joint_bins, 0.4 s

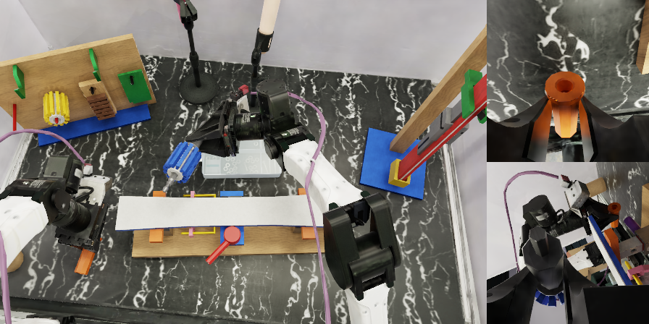R joints 26 131 101 3 -64 86, 409 86 201, -6 98 -20, -33 -20 -92, 23. L joints 3 84 49 -54 4 9, 200 306 54, 3 -8 -100, -11 -99 7, 26. Camera 57 -41 893, 41 3 -91, 10 -100 1

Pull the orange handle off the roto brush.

128 128 128 128 128 128 0 127 127 121 136 125 129 0
